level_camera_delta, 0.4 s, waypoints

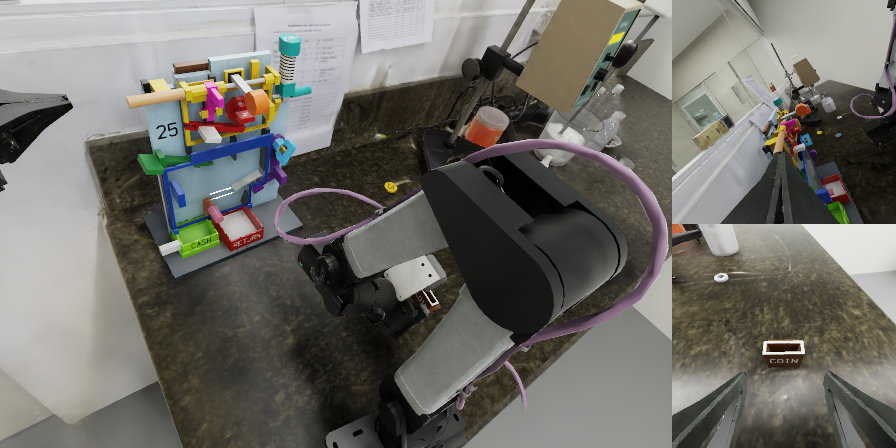R 243 538 335, 79 50 36, 42 0 -91, 63. L -230 254 332, 78 -14 61, 59 48 -65, 0. Camera 597, 15 74 66, 98 -20 0

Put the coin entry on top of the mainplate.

R507510512501498500501 L500500500500500500500
